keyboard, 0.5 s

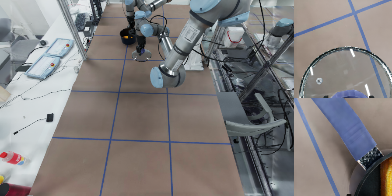R -161 913 1512, 1 100 2, -44 2 -90, 4. L -48 830 1057, 0 100 0, 38 0 93, 63. Camera 1000, 0 82 57, 100 0 0

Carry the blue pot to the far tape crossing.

R> a34 r8 w41 k1 q5 x3 L> x41
